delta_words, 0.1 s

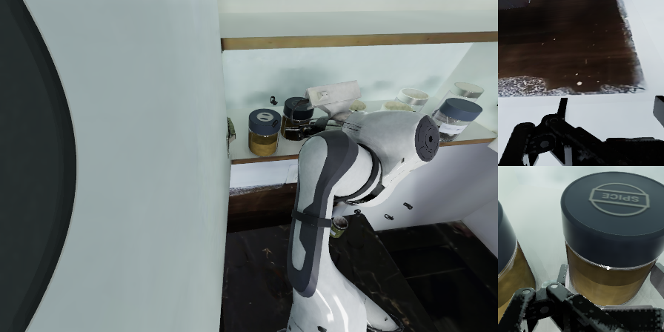R 155 351 503, -32 50 80, 93 0 37, 84. L -351 696 424, 0 88 48, -100 3 -6, 88. Camera 1091, 0 72 70, 100 0 0

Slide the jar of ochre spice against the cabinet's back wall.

R left 1 up 2 away 11 tipaway 0 close 29
